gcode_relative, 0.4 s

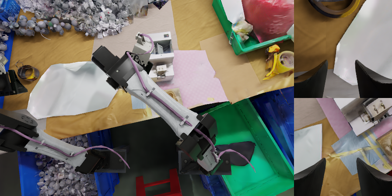R 345 67 158, 54 -20 -82, -45 -89 -8, 52. L 303 603 79, 38 -1 -93, 10 -99 6, 46. Camera 116 -3 780, 21 4 -98, 1 -100 -4

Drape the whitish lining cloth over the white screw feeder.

T1 G91 G1 X12.0 Y41.4 Z-40.9 A-0.5 B-0.5 C-3.0 S47.5
T2 G91 G1 X-19.2 Y2.8 Z-10.9 A0.6 B0.7 C-4.1 S49.2
